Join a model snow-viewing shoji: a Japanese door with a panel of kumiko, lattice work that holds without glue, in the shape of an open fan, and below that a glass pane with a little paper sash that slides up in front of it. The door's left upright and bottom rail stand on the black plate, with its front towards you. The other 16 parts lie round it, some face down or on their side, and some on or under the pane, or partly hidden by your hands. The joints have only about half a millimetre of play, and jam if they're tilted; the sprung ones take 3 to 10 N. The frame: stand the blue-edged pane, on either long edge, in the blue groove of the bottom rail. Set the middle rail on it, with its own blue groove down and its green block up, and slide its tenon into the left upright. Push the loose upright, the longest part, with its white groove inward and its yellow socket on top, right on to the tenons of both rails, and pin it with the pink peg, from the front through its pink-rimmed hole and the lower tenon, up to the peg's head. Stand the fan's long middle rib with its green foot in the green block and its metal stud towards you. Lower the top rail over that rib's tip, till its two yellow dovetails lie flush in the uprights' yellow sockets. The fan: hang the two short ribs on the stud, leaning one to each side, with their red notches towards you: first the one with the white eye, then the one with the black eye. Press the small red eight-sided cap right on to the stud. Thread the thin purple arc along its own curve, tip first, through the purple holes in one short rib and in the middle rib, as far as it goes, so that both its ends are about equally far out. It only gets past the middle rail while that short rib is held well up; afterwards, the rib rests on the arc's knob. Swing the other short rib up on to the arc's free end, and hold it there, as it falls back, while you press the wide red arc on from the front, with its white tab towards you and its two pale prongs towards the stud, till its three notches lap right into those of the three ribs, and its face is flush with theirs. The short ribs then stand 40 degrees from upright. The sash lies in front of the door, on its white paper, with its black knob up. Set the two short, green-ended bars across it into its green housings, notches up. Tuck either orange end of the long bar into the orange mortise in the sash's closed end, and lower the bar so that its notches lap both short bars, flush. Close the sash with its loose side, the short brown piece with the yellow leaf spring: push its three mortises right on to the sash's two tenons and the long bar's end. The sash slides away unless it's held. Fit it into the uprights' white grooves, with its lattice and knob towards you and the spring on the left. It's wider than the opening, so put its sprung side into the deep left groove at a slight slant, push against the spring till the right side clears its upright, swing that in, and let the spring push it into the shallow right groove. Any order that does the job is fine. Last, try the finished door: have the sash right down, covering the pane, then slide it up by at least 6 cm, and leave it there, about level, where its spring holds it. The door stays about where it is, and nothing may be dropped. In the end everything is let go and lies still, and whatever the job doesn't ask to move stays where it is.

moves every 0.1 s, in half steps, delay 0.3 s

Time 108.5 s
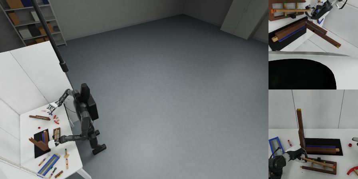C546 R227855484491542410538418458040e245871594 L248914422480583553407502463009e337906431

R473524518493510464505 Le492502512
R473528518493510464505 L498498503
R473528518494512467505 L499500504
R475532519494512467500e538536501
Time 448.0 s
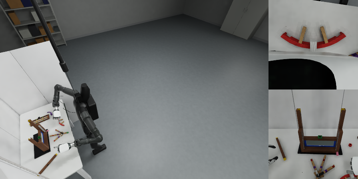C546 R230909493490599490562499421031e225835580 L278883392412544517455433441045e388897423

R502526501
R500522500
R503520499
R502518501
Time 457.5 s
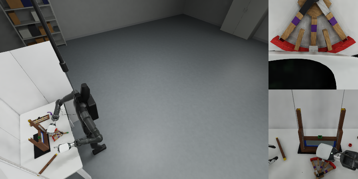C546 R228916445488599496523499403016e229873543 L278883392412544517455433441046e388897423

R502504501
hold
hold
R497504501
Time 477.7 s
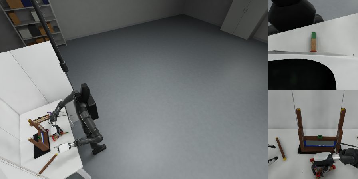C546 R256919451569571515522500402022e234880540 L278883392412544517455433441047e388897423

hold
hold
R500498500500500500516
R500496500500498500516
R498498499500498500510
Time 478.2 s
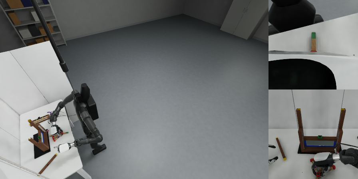C546 R256919451569571515522500402023e234880540 L278883392412544517455433441047e388897423

R498498499500500500505
R492490497500500500505
R483482496
R468468493
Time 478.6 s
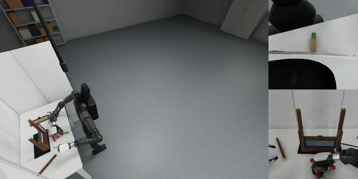C546 R256919451569571515522500402032e234880540 L278883392412544517455433441047e388897423

R456458490
R466470489e478466493
R483484493e488478497
R496498499
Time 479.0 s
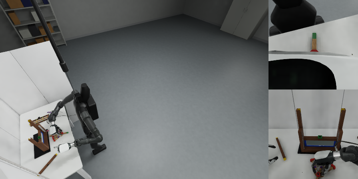C546 R253915451569570517523501403033e232877539 L278883392412544517455433441047e388897423

hold
hold
hold
hold
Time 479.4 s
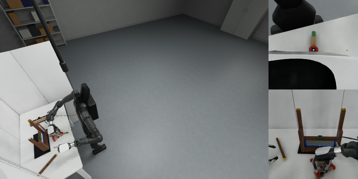C546 R250913450569571516522500403033e229872538 L278883392412544517455433441047e388897423

R479478510503500509500
R459456521509500518500
R440448525510502528500
R435450521506504533500
R459470514504504522500
R458480508500504522500
R447488507498504528500
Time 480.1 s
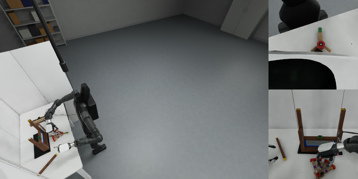C546 R241906454557580520520510402033e226866540 L278883392412544517455433441047e388897423

R436496502496506531496
R434498494492504533500
R447510486489500531500
R454518479488498528500
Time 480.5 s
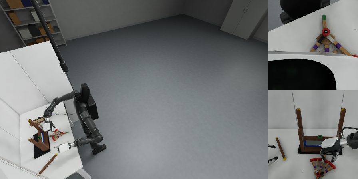C546 R231904456543589517515512402033e224862542 L278883392412544517455433441047e388897423

R467526470487492523500
R478532468489490519500e503504485
R487532472493492514500e501500484
R494528477495494511500
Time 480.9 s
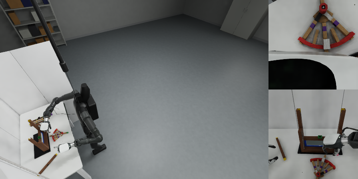C546 R220905451523597509514506401033e224862543 L278883392412544517455433441047e388897423

R498518477496494507500
R503514481497494505500
R503514485
R503512485498496503500e497490486
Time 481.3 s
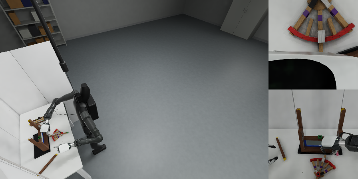C546 R219911447516599505518502402033e224863540 L278883392412544517455433441047e388897423

R503512485e496486488
R501512488498496503500
R500506486
R501504491
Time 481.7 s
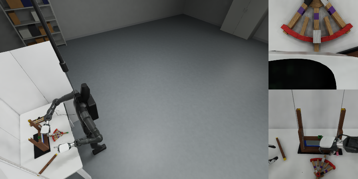C546 R219914445514599504521501402033e224863538 L278883392412544517455433441047e388897423

R503502495
hold
hold
hold
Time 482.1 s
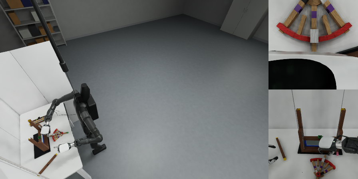C546 R219914443513599503521500402033e224862537 L278883392412544517455433441047e388897423

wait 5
R500516500
R499528502
R501532503
R502532504
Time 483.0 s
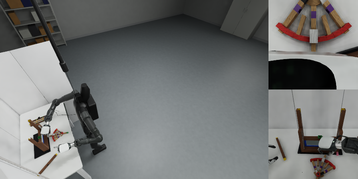C546 R219915442512599502522500402033e225863537 L278883392412544517455433441047e388897423

R503522502
R503516502e498492496
R502516501e496490495
R499514502
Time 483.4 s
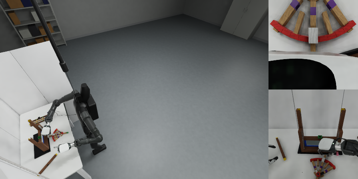C546 R219919442512599503522500402033e225865536 L278883392412544517455433441047e388897423

R494508498500502500489
R495510497500502500489
R497510498500500500495
R498508499
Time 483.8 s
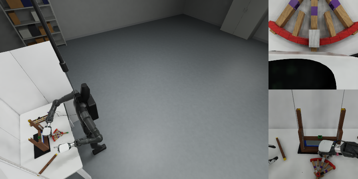C546 R219923443512599503522500402029e225864535 L278883392412544517455433441047e388897423

R497504501
Re497492498
hold
R501502503500500500478
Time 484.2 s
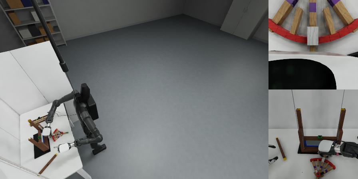C546 R219923442512599503522500402024e226865534 L278883392412544517455433441047e388897423

R501502503500502500478
R499502502500502500493
R500502500501500498493
R500500500501500498493
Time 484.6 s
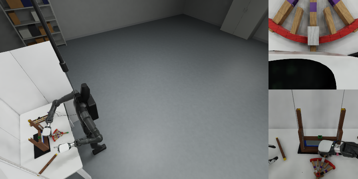C546 R219923442511599503522500402011e225864534 L278883392412544517455433441047e388897423

hold
hold
hold
hold
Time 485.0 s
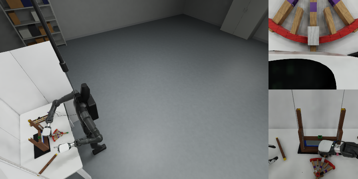C546 R219924442512599503522500402011e225863534 L278883392412544517455433441047e388897423

R501486503
R501474503
R496440502498500503493
R489406498493498507493
R486380500486492517493
R486374507482488524493
R498380513483482529493
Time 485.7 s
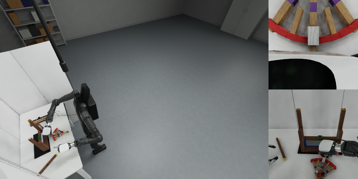C546 R219917444511599505522502403011e223859537 L278883392412544517455433441047e388897423

R510388514483480529493
R520396509484480528493
R524404507484480528493
R528412505484478530493
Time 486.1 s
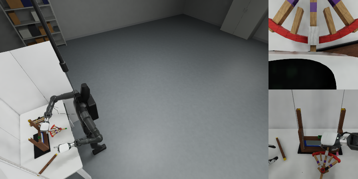C546 R219897447495600496532498405011e220850544 L278883392412544517455433441047e388897423

R531418501484478530493
R531424497484480528493
R531428494484480528493
R527432492483480529493e498466506
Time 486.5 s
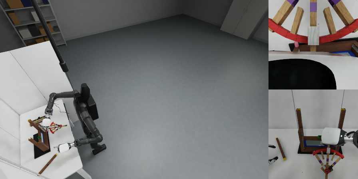C546 R224882449477596486546498411011e219842549 L278883392412544517455433441047e388897423

R525434488482482531493
R520438482482484531493
R518440476483484529493
R510440471480488530493
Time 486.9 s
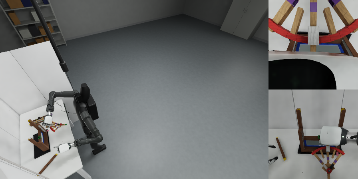C546 R228871448461588473557500418011e218838551 L278883392412544517455433441047e388897423

R506438466480490530493
R500438461478492529493
R492434458477494530493
R480434458475498529493
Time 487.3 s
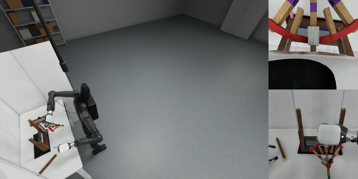C546 R229862443447575461562503422011e218835549 L278883392412544517455433441047e388897423

R475432454477500528493
R470432455475504526493
R466430458474506528493
R462430463475506526493
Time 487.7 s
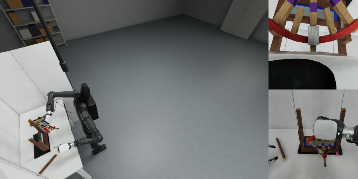C546 R226851436434557451563505422011e218834545 L278883392412544517455433441047e388897423

R459430465476508525493
R455432470475510526493e503516473
R453436473475510526493e503524473
R466460482480506515493
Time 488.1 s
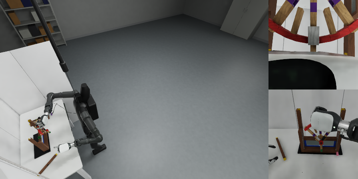C546 R217840429423535447557504418011e218835540 L278883392412544517455433441047e388897423

R477486492488504507493
R486496495491502506493
R489494495493502507493
R489496495493502507493
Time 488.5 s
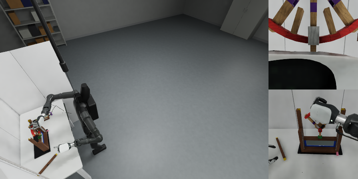C546 R210832425416519449552501415011e219838536 L278883392412544517455433441047e388897423

R493494496494502506493e504532493
R499494497e503528495
R501494498
R503492499
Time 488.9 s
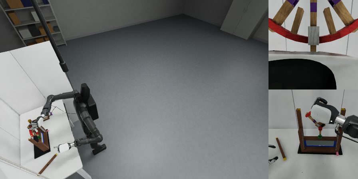C546 R207832424414513450550501414011e219840535 L278883392412544517455433441047e388897423

R503488499
R503488499
R503492499
R503496499
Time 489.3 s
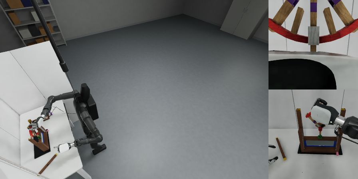C546 R207833424414514450550500414011e220843535 L278883392412544517455433441047e388897423

hold
hold
hold
R499510497
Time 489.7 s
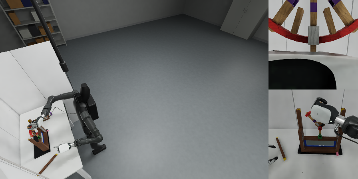C546 R207832424414513450550500414011e220843535 L278883392412544517455433441047e388897423

R498516496503498499493
R496520495
R494522498
R496522499
R500522500e504530501
R500522500e506532502
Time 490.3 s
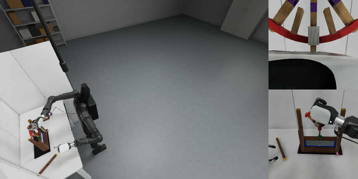C546 R207834423415513449551500414011e220845534 L278883392412544517455433441047e388897423

R497518501
R497512501
R500512500
R501510498
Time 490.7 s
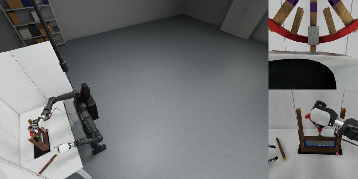C546 R207836424415512449551500414011e220848534 L278883392412544517455433441047e388897423

R501508498
R501508498
R503506499
R502504501
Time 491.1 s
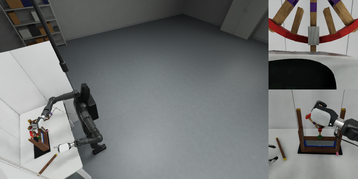C546 R207837423415513449551500414011e221849534 L278883392412544517455433441047e388897423

R500504500
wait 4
R498502499
hold
R500508500
R500514500
R500512500
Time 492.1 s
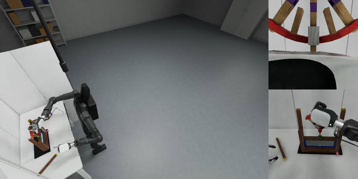C546 R207838423415513449551501414011e221849534 L278883392412544517455433441047e388897423

R500512500
R500512500e506524499
R500510500e506524499
R498508499
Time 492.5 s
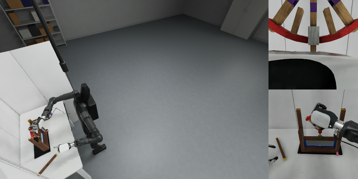C546 R207840423415514449551500414011e221851534 L278883392412544517455433441047e388897423

R498504499
R498500499
R497498501501500498493
hold
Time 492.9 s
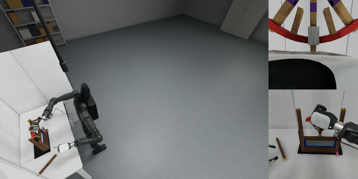C546 R207841423415513449551500414011e222853534 L278883392412544517455433441047e388897423

R496498502
hold
hold
R499500502500500500514
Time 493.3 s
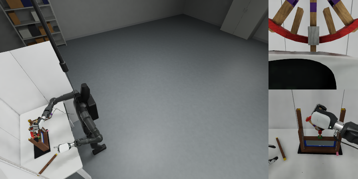C546 R207841423415514449551500414011e222853534 L278883392412544517455433441047e388897423

R499500502500500500505
hold
hold
hold
hold
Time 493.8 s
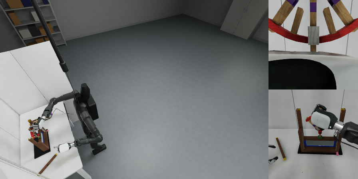C546 R207841423415514449552500414012e222853534 L278883392412544517455433441047e388897423

R503502499500500500516
R508504498499498502516
R508504498499498502510
R506506499502500501505
R511506505
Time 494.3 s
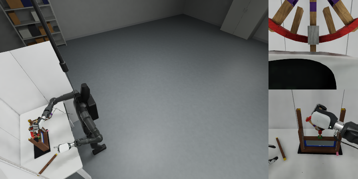C546 R207841424415514449552500414020e222853534 L278883392412544517455433441047e388897423

R518504512
R519502515
R517504514
R517504511
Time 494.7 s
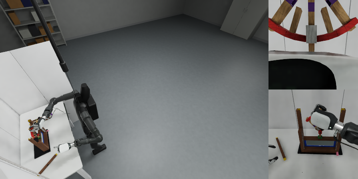C546 R209840424416513448552499415021e222853535 L278883392412544517455433441047e388897423

R516504508
R513506509
R513506509
R512506508
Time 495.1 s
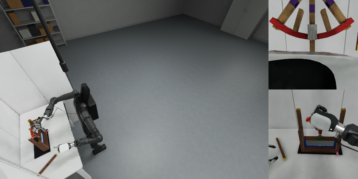C546 R212840427416513448552499415021e221853537 L278883392412544517455433441047e388897423

R508506506
R503506502
R500508500
R498508499
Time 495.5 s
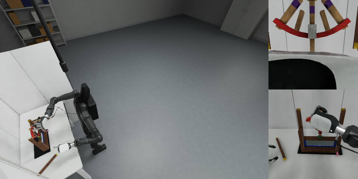C546 R215839428416513448553499415021e221853538 L278883392412544517455433441047e388897423

R498508499
R500508500
R500506500
hold
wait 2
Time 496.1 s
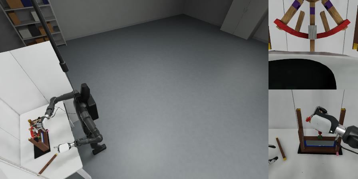C546 R215840428415513448552500415021e221853538 L278883392412544517455433441047e388897423

hold
R514506519497494491505 L488502507492504494500
R529514536493488481505 L476502510481510492500
R525532548490486472507 L469496510473514489500
R516542554491486467506 L466486504468516490500
R505556557494488467507 L468480500467516492500
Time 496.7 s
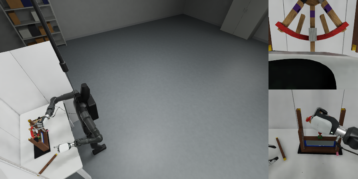C546 R217842431418517445555496417022e222856542 L277884394414548516452431446047e387897421

R500558558494490467506e531568565 L471480497467516492500
R499538538496496478505e529558539 L482486498478510493500
R498538539497498476506 L483488496478510493500
R500542546493496471506 L483490496472512491500e484480467
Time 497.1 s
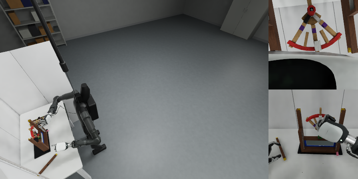C546 R220850441429530436560479423026e225864552 L271882395418556514443425466047e384893414

R499532538495498479505e533546537 L486490495478510493500e488484475
R498542539497500476506e539552538 L487492494480508494500
R499544548494498469506 L486496493472510491500
R500536536496498478505 L489496495478508493500
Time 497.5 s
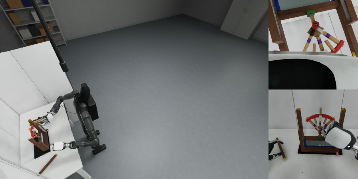C546 R220858448435539435557469424028e230873560 L268881395422562512437425480047e381890408

R495536543496502478506e542540538 L490496493478508490496
R497538551491502470506e553548543 L488502492473510487500
R496532538494502477505 L492500494480508491500
R499536538495502475506 L492502490480508491500
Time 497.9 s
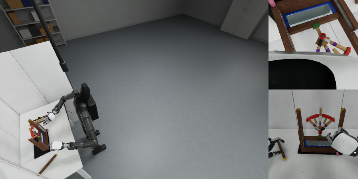C546 R220865455442546433553458426031e237880567 L266881394426567506432427494047e380886403

R498534547491502470506 L491512492473510487500e492456461
R494542559489506466506e565542544 L493518488469510482500e491448456
R493544560490508464506e571544541 L495518482467508480500
R492540558489508463507 L497520479467508480500
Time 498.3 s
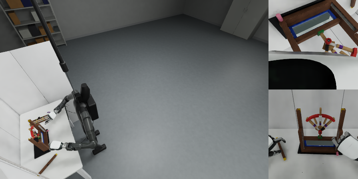C546 R220872463452554430543445428034e245886574 L265883394433574500426433510047e378881398

R494536556489508466506 L498526482468508479500
R493532553489510466506 L498530482468506479500e488454468
R490528554489510466505e561524527 L499530480470506480500e487452469
R490524551488510468506e561526520 L501530474468504479495
